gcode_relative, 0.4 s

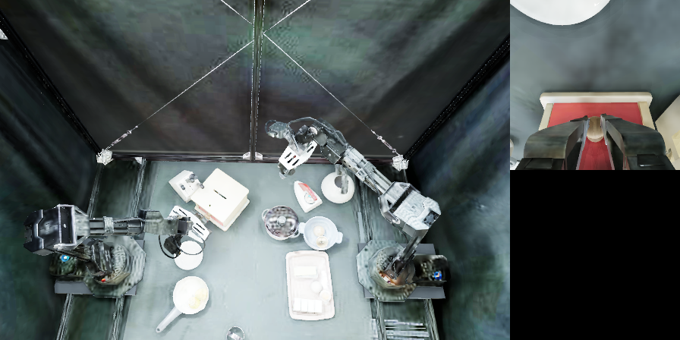R 256 -105 260, -13 29 -95, -72 63 29, 39. L 157 170 62, 35 -28 -89, 60 80 -1, 10. Camera -212 14 1232, 44 -2 -90, 1 -100 2

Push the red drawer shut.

T1 G91 G1 X0.0 Y0.0 Z0.0 A0.0 B0.0 C0.0 S40.0
T2 G91 G1 X-18.6 Y16.6 Z6.9 A0.6 B-0.4 C0.7 S18.2
